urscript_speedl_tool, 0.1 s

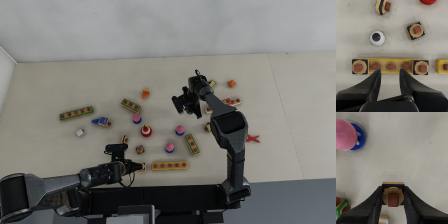R 109 960 431, -4 100 -5, -39 3 92, 31. L -175 923 159, -1 96 26, 100 0 4, 28. Camera 1013, 1 92 40, 100 -1 0

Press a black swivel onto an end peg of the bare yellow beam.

speedl(in_tool([0.163, -0.158, -0.069, 0.25, -0.01, 0.30]), a=5) # right
rq_move(255) # right
speedl(in_tool([0.000, 0.000, 0.000, 0.00, 0.00, 0.00]), a=5) # left
rq_move(183) # left
